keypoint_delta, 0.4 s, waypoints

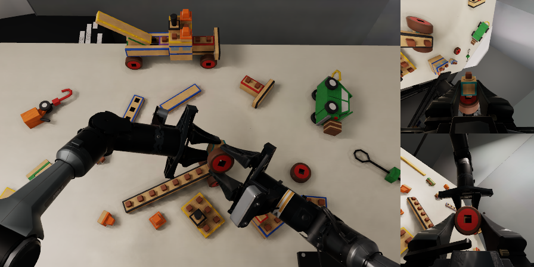R 49 635 243, -77 11 63, 38 -72 59, 51. L 29 652 280, 91 40 4, 31 -76 57, 31. Camera 865, 1 90 43, 100 -1 0

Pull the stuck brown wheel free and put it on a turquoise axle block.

R501495505506504501490516487 L500500500496510493504490507
